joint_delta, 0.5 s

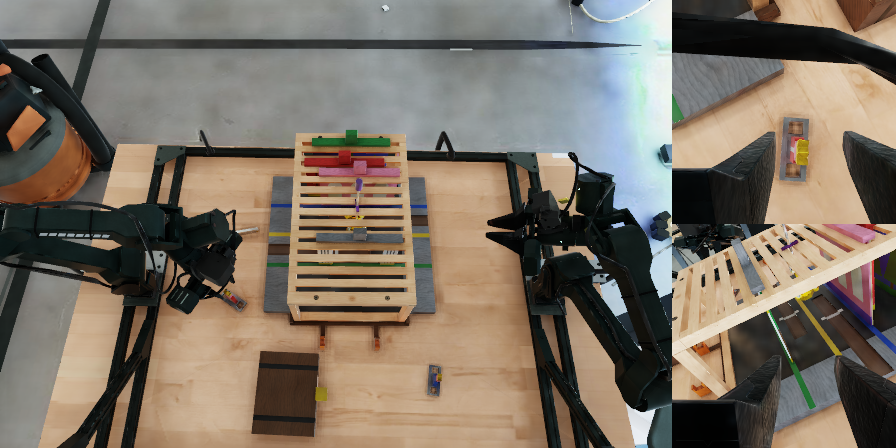R joints -75 19 29 -56 -57 -21, 72 -291 214, 18 91 -37, 90 -30 -30, 30. L joints 10 55 32 -46 19 32, -24 253 106, -27 -39 -88, -89 46 7, 36. Camera -297 12 1047, 41 1 -91, 2 -100 0

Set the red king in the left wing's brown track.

R500500500500500500499 L603375374540557597499
